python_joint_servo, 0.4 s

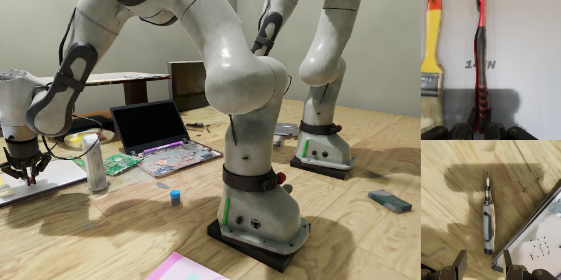R joints -3 -8 15 -164 -17 134 -21, 253 -255 85, -29 -31 -91, 73 -69 0, 45. L joints 5 39 19 -107 -47 152 66, 634 524 43, 29 -6 -96, -13 -99 2, 12. Camera -290 772 437, 58 -74 -32, -79 -62 0
right.servo_j([-0.057, -0.137, 0.266, -2.866, -0.296, 2.333, -0.365])
right.gripper.move(0.045)
left.servo_j([0.081, 0.688, 0.338, -1.876, -0.821, 2.661, 1.160])
left.gripper.move(0.012)

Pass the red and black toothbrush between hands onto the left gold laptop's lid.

right.servo_j([-0.057, -0.128, 0.266, -2.857, -0.295, 2.330, -0.364])
left.servo_j([0.092, 0.706, 0.324, -1.855, -0.827, 2.678, 1.189])
left.gripper.move(0.000)
